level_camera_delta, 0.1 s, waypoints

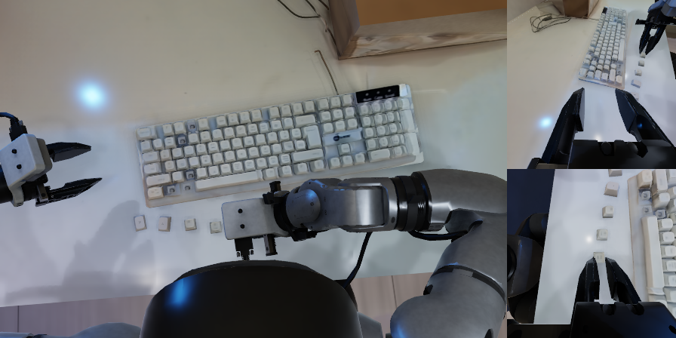R -13 675 40, -57 82 -10, -16 1 99, 13. L -234 607 120, 78 54 33, 39 -1 -92, 44. Camera 689, 0 98 19, 100 0 0

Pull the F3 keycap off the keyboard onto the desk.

R501500499500501499513 L501500500500501499502
